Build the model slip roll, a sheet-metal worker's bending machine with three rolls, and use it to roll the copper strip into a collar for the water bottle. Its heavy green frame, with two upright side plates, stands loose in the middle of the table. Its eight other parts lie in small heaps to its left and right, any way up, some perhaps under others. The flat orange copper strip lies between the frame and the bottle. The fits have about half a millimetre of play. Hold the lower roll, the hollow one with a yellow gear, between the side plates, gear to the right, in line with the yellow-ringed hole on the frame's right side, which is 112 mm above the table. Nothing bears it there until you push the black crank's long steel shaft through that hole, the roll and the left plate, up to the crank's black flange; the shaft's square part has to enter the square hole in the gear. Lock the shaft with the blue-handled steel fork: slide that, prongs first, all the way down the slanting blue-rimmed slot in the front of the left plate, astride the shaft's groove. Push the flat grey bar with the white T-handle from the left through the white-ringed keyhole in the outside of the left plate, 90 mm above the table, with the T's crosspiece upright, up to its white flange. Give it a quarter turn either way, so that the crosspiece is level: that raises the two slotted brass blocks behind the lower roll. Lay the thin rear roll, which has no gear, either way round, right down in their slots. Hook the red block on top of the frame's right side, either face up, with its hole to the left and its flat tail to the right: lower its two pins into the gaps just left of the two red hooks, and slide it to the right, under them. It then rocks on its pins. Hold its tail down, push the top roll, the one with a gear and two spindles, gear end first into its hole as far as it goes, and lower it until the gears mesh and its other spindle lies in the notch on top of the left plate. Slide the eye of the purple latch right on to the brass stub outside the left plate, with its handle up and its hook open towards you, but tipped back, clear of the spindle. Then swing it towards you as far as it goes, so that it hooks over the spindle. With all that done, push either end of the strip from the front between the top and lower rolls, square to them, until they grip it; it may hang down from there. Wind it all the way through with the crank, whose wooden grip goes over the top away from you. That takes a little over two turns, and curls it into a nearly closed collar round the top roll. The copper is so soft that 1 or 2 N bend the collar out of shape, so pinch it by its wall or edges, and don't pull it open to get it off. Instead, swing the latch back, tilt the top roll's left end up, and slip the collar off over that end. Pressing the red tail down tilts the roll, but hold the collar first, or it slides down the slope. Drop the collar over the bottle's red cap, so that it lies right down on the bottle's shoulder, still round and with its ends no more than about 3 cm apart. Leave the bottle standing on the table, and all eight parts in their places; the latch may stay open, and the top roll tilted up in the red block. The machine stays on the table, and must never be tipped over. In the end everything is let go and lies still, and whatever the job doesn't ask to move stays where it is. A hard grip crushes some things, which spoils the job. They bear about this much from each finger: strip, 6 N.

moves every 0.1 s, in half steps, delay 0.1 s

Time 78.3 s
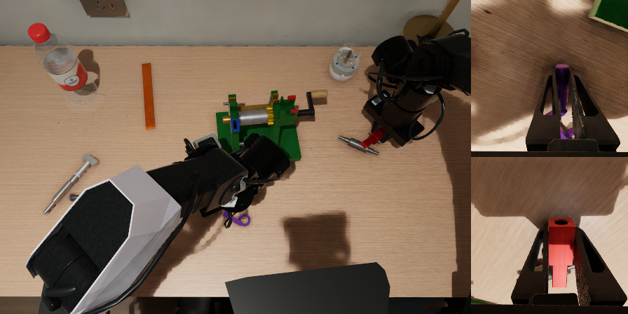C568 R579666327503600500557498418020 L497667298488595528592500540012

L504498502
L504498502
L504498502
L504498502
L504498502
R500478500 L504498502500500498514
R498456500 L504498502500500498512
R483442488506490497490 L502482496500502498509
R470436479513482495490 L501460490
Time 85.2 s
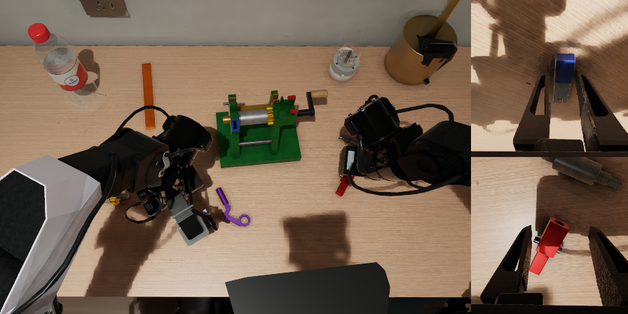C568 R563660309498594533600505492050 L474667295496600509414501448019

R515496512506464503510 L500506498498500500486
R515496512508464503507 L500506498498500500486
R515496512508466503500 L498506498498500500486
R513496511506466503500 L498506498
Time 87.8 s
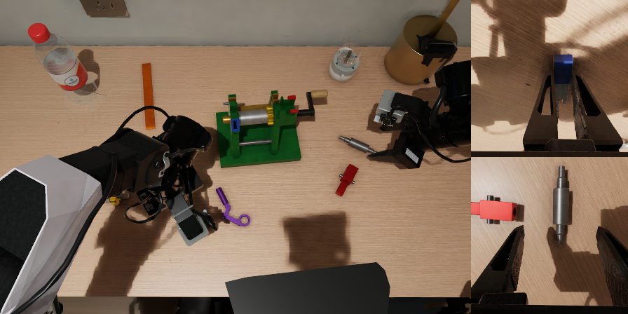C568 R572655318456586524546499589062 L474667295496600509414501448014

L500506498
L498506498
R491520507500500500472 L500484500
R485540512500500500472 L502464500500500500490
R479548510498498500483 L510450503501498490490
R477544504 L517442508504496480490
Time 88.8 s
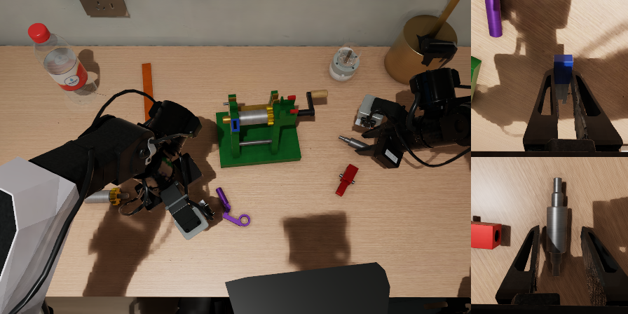C568 R568666322455586523546500589035 L479659295515599504417515446014

R496502498 L525442513508492459490
R496500500 L523444510506492460490
R496498500500500500465 L523444510506492460490
R496498500500500500465 L523444512506492460490
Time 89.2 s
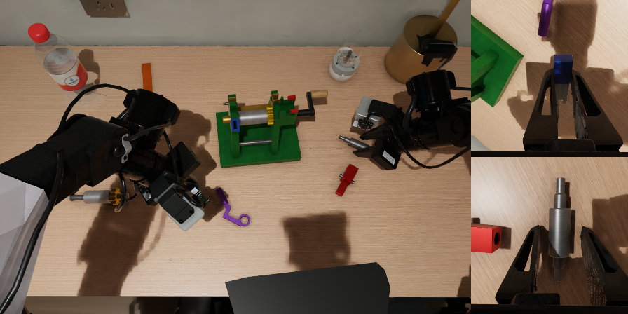C568 R568667322455587523546500589028 L485652296541591505427537443014

R496500500500500500479 L523444510506492460490
R498500498500500500483 L523444510506492460490
R498500500500500500483 L523444509506492458490
R500500500500500500483 L523446509506492460490
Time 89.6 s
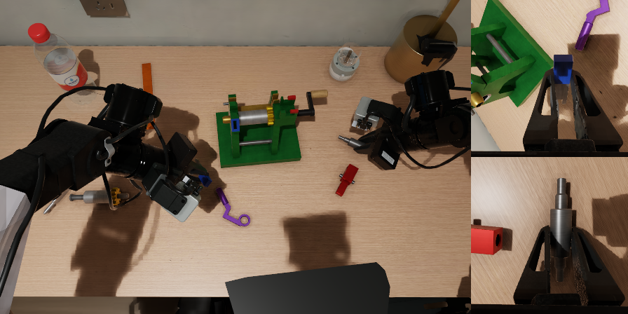C568 R567667322456587523546500589018 L491645298564577508442554439014

L521446506506492460490
L523444507506492460490
L521444506506492460490
L523446507506494460490
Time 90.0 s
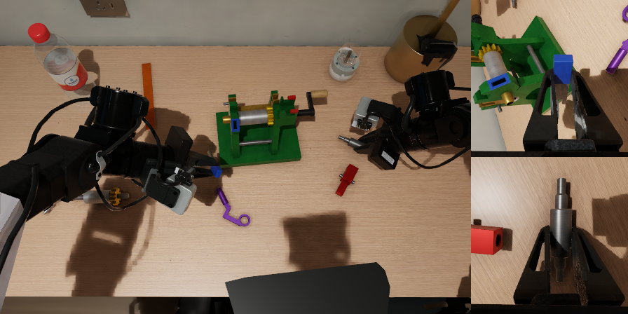C568 R567667322456587523546500589018 L496638300582557512462567436014

L522448504506494462490
L520450502506494464490
L520454504507494469490
L519458508507496471490
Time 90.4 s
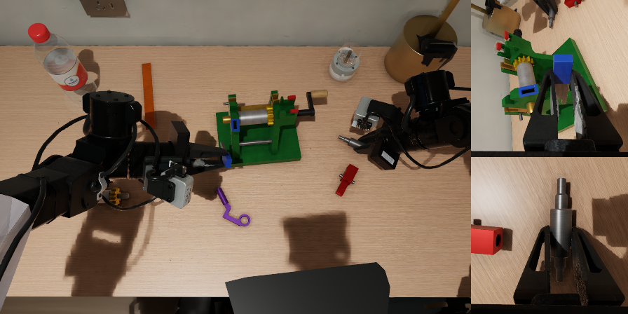C568 R567667322456587523546500589018 L500632302592535516483574434014

L519462506507496473490
L520468502505498474490
L518480498502500478490
L516484500500502480490
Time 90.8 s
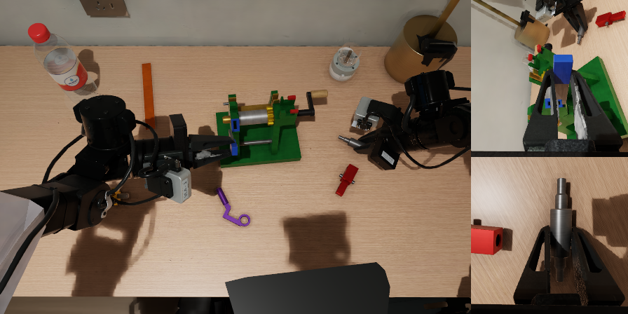C568 R567667322456587523546500589018 L503625304596517521500577437014

L510494503499502486490
L505504507501502494490
L503508508
L501506510
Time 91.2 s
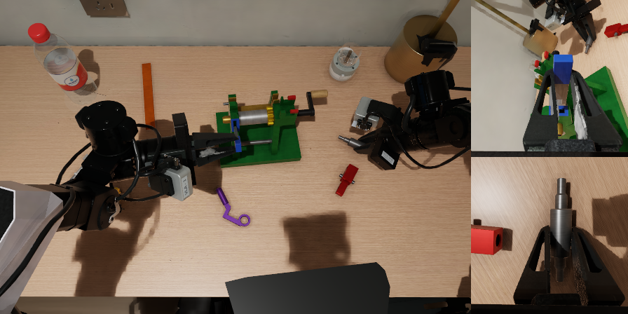C568 R567667322456587523546500589018 L505625305597510520506577436014

L501502510
L501498506
L500494502
L500490500
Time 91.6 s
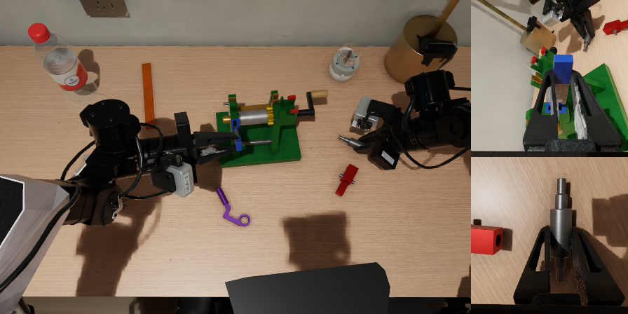C568 R567667322456587523546500589018 L505626307597510520505576435014

L500490500
L500490500
L500490500
L500492500
L500494498
L500494498
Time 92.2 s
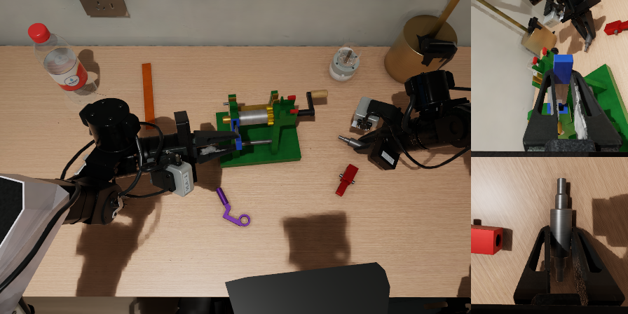C568 R567667322456587523546500589018 L505626307598509520505577436014

L500494498
hold
L500502504
L499506508502500502490
L499506508
L499508510
L499512512
L499516512
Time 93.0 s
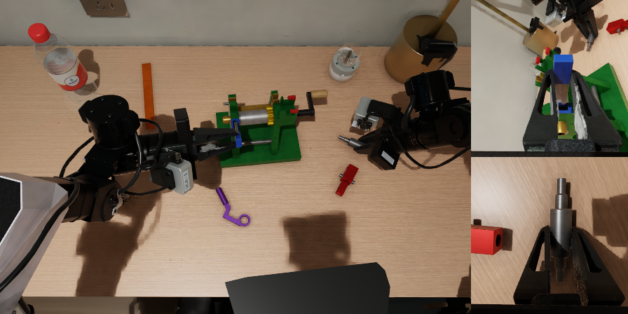C568 R567667322456587523546500589018 L505625308598509520505578437014

L499516510
L499516510
L499516510
L499518512
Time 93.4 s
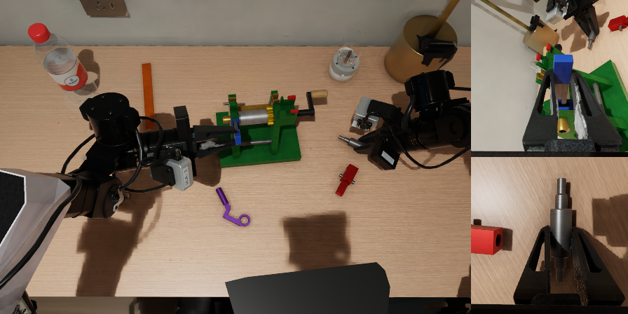C568 R567667322456587523546500589018 L505626309598510520505577437014

L499520514
L498522518
L496526522
L496528522498494504490
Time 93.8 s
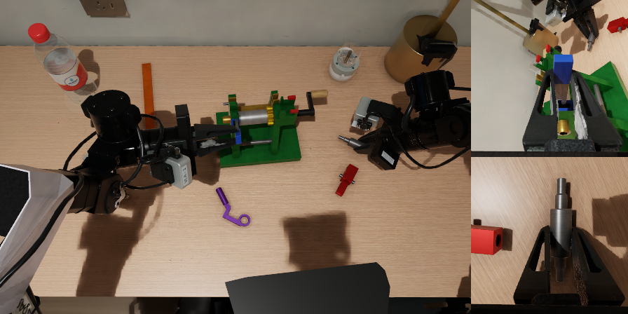C568 R567667322456587523546500589018 L505626310598508516504578437014

L495532526497492506490
L493534529497490506490
L500500500500500500490
L500500500
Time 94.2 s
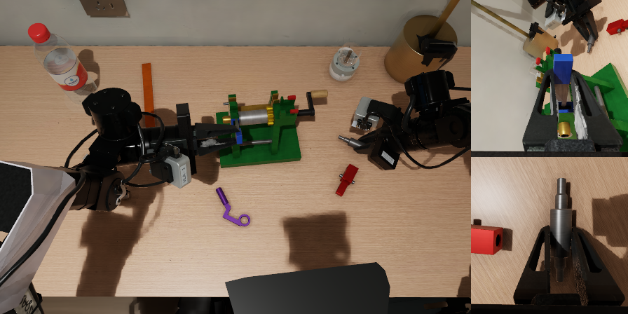C568 R567667322456587523546500589018 L505626310599507515503579438014

L500504504
L500502504
L498500496
L499496488498494502490
L500496484496494502490
L500490484498494502490
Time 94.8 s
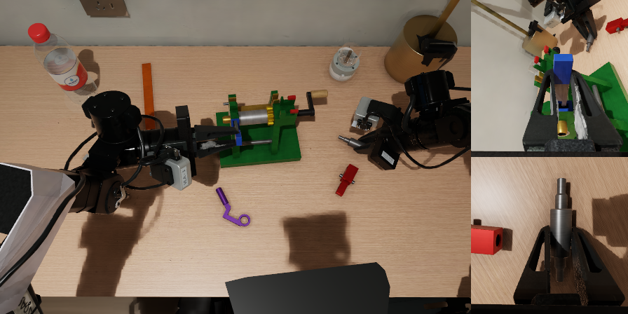C568 R567667322456587523546500589018 L505627309598508517504578437014

L501486486
L501486488
L501490492500498500490
L498496500
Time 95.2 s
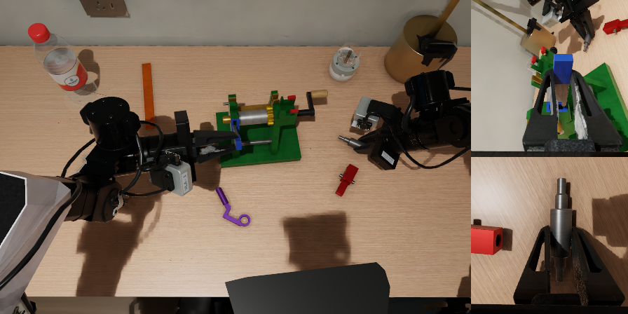C568 R567667322456587523546500589018 L505627307598510519505577436014

L499500506
L499502508
L499502506
L500502504
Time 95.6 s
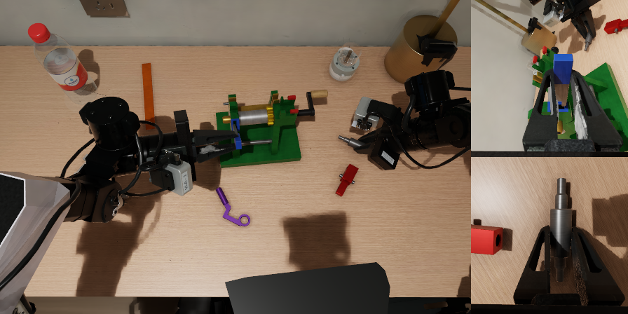C568 R567667322456587523546500589018 L505626307598509519505577437014

L500504504
L500504502
L500504502
L500504502
L500504502
L500504500
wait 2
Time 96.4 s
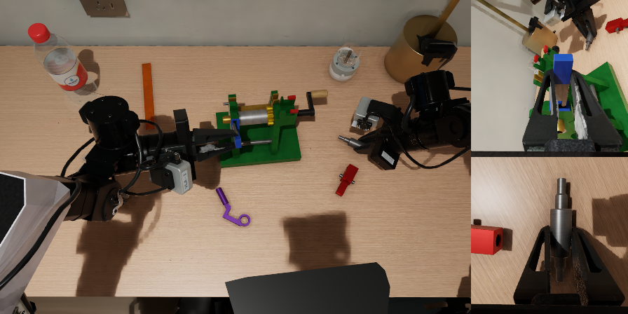C568 R567667322456587523546500589018 L505626308598509519505577437014

hold
L500506504
L501510508
L501508508
L499506508
L499504508
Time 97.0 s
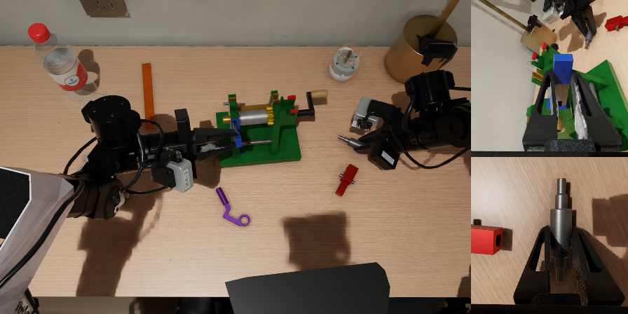C568 R567667322456587523546500589018 L505628309598509519505577436014

L499506508
L499508510
L497510512
L497512514
